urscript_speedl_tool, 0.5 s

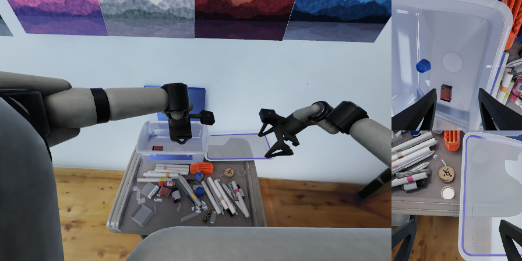R 235 486 422, -55 83 0, 0 0 100, 89. L -44 491 462, 3 98 20, 13 20 -97, 46. Base. Camera 629, 1 71 71, 100 -1 0

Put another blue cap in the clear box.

speedl(in_tool([0.000, 0.000, 0.000, 0.00, 0.00, 0.00]), a=5) # right
rq_move(3) # right
speedl(in_tool([0.058, 0.229, 0.025, -0.20, -0.15, -0.41]), a=5) # left
rq_move(122) # left
set_base([0.000, 0.000, 0.000])
